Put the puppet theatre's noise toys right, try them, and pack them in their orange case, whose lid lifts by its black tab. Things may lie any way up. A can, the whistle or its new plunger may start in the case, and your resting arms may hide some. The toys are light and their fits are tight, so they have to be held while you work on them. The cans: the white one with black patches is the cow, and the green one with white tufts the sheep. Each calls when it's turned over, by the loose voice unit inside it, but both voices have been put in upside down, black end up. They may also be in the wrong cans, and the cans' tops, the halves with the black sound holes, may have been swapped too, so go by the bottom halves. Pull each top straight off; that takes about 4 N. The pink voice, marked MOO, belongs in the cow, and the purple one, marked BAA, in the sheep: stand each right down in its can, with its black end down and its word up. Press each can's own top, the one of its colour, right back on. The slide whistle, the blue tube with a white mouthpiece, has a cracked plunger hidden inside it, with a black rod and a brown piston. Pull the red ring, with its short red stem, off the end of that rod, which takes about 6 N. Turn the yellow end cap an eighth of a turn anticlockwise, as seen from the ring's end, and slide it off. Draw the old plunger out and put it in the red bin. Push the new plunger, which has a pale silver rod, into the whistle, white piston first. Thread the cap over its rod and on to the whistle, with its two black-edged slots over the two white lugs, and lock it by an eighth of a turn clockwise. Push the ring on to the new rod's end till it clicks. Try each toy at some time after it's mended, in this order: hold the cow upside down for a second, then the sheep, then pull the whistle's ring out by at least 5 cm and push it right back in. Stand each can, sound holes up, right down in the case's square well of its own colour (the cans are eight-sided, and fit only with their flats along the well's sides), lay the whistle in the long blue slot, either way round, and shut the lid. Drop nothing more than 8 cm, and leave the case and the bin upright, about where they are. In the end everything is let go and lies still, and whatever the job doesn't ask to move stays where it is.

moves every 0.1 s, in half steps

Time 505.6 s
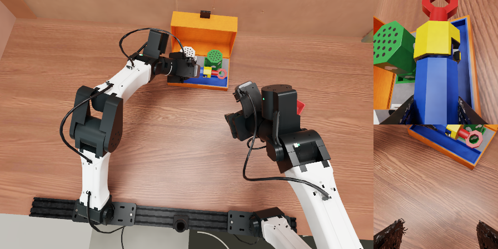C572 R537650311471577557590500545064 L510685364577560522491544411032

hold
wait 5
L502512500498500500490
L504522502496500502490
L504532502494500503490
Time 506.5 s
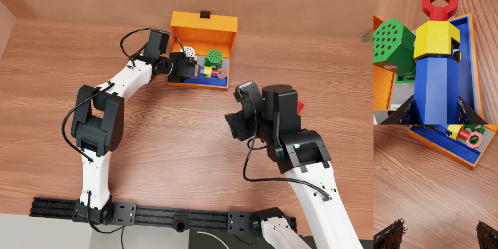C572 R537650311471577558590500545064 L511686365577560522492544410032

L506536501494500503490
L504534502494500505490
L504530504494500505490
L504516502
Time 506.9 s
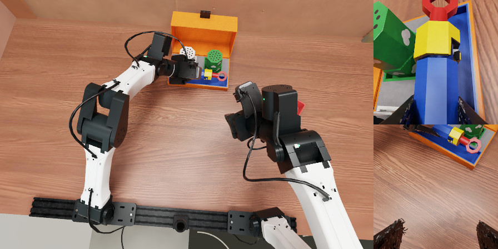C572 R537650311471577557590500545064 L511692366576562521491541409032

L502508498
L499504494
L499502494
L497504494
L497504494
L497504494
L499504494
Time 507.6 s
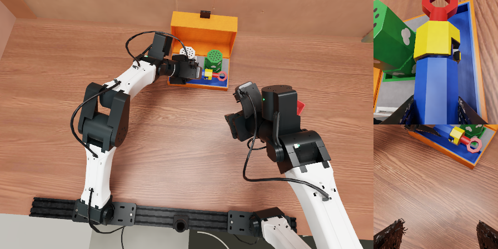C572 R537650310471577557590500545064 L512692366575562521491541409032

L497504494
L500502496
L500504496
L500504496
L500504496
L497506492
L497510490494500501490
L497510490
L497510490
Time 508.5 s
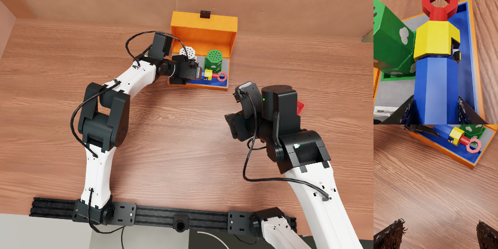C572 R537650310471577557590500545064 L512692366575563520491540409032

L497506494498500500490
L500502496
L500502496
L500502496
L500502496
L500502496
L500502496
L500502496
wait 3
L500508496
L498516496498502500490
L498522496496500502490
L497528494
L498522496
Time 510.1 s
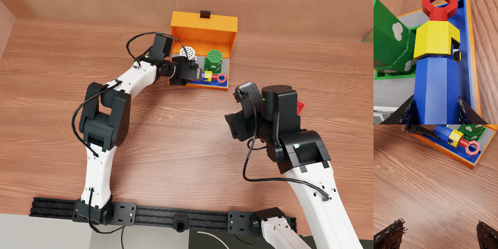C572 R537650310471577557590500544064 L511694366575563519491539408032

L498516496
L498514496
L498512496
L498512496
L498512496
L498512496
L498512496
L498512496
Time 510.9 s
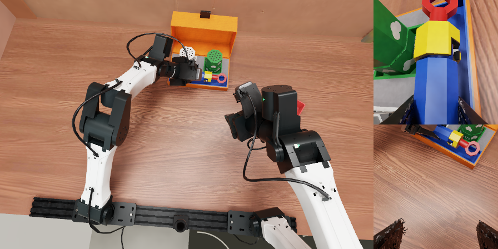C572 R537650310471577557590500544064 L511695365575564519491539408032

L498512496
L498508498
L498506498
hold
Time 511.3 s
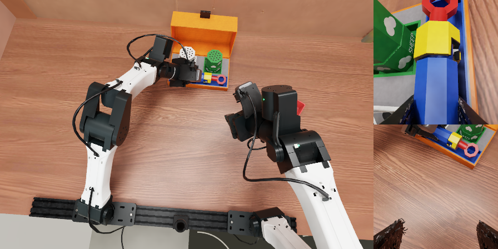C572 R537650310471577557590500544064 L511696365574564519491538408032

hold
hold
hold
L500498500498502500515
L500498500498502500515
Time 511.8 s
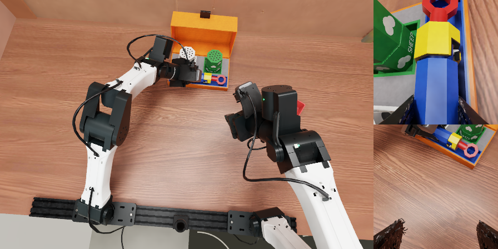C572 R537650310471577557590500544064 L511696365574564519491538408032

L500498502500500500513
L498506496
L497506494
L499506494
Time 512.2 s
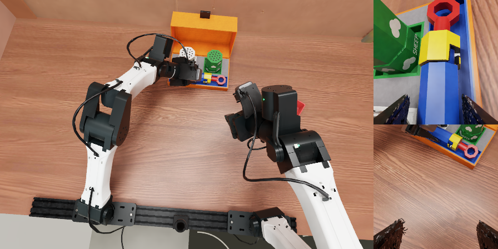C572 R537650310471577557590500544064 L511695366575564520491539408045

L497506494
L497506494
L500458500506500497500
L500412504514502495500
L478384506513502493500
L455360510513502493500
L447354513513502493500
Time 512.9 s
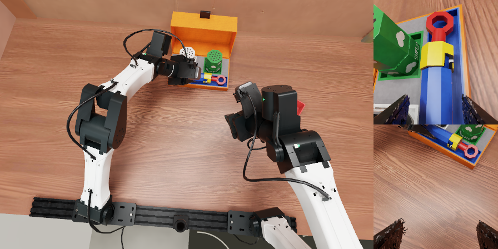C572 R537650310471577557590500544064 L509688363575564517489537408045

L440360521513500493500
L458390520513500493500
L479414514515502493500
L500460504506502497500
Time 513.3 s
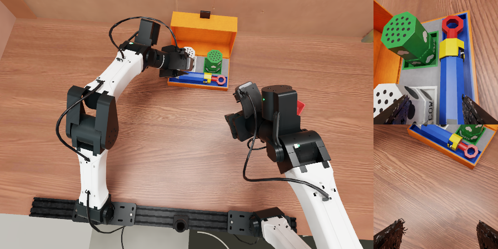C572 R537650310471577557590500544064 L503680365575564518491538408045

L510494499498502502500
L508492501
L503490508
L503492506
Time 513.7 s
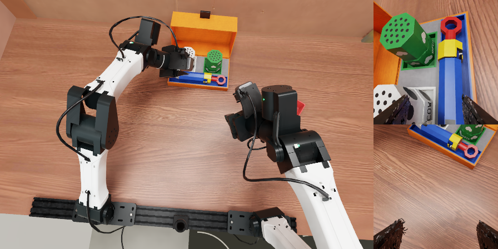C572 R537650310471577557590500544064 L504679365575564518490537408045

L501492506
L501492506
L501492506
L501492506
L501492506
L501494506
L500498504
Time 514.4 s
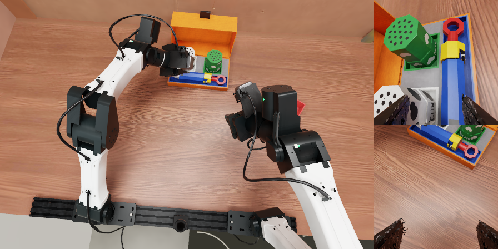C572 R537650310471577557590500544064 L504678366575564518490537408045

hold
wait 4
R488494523504504500500 L488472481498490500500
R478490546508506499500 L476444460496480500500
R470482589514514499500 L456424430486462503500
